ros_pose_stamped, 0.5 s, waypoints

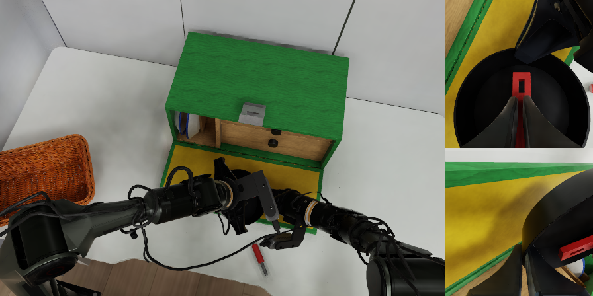R 325 -89 90, 34 76 -56, -34 65 68, 3. L 297 -34 137, 36 -28 -89, -86 -47 -20, 5. Camera 12 -48 990, 42 8 -91, 20 -98 0
right_pose: {position: {x: 0.3253, y: -0.0885, z: 0.0897}, orientation: {x: -0.086, y: 0.879, z: 0.407, w: 0.232}}
right_gripper: {position: 0.0030}
left_pose: {position: {x: 0.2972, y: -0.0339, z: 0.1368}, orientation: {x: 0.825, y: -0.515, z: 0.232, w: 0.024}}
left_gripper: {position: 0.0046}

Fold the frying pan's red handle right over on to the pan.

right_pose: {position: {x: 0.3247, y: -0.0872, z: 0.0911}, orientation: {x: -0.086, y: 0.878, z: 0.411, w: 0.231}}
right_gripper: {position: 0.0000}
left_pose: {position: {x: 0.2832, y: 0.0169, z: 0.1948}, orientation: {x: 0.838, y: -0.497, z: 0.226, w: 0.012}}
left_gripper: {position: 0.0044}
